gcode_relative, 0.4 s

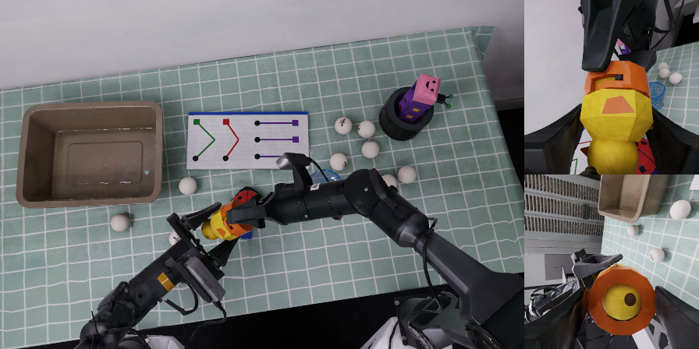R 237 25 225, 4 88 -47, 15 -47 -87, 61. L 229 60 201, 55 -83 -14, -79 -45 -43, 59. Camera 123 6 1002, 22 -3 -97, -14 -99 0

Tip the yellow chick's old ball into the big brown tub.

T1 G91 G1 X0.0 Y-0.1 Z0.5 A2.3 B-13.9 C9.1 S50.0
T2 G91 G1 X0.3 Y0.1 Z0.6 A-0.3 B0.2 C0.3 S48.3
